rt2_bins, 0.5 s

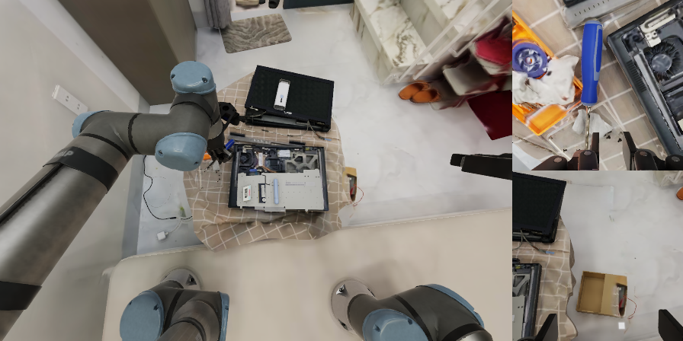R 373 -367 315, 51 0 -86, 1 -100 1, 87. L 450 184 72, -11 7 -99, -47 -88 -1, 25. Camera 229 24 628, 31 4 -95, 6 -100 -3

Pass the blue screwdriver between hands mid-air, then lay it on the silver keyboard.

0 128 128 128 128 128 128 0 129 130 128 128 129 125 184
